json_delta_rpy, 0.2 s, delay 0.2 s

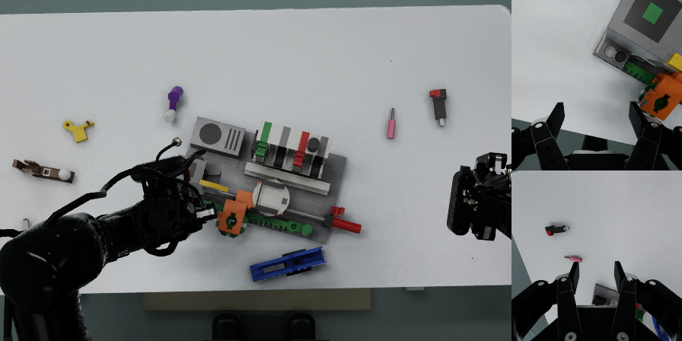R 371 -342 203, 35 0 -94, -93 11 -35, 48. L 328 167 104, 7 7 -100, 23 -97 -5, 78. Camera 186 27 1243, 21 0 -98, -1 -100 0

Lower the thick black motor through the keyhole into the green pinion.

{"right": {"grip": 0.55}, "left": {"position": {"x": -4.0, "y": 37.1, "z": 1.4}, "rotation": {"roll": 0.8, "pitch": -1.4, "yaw": 11.0}, "grip": 0.89}}
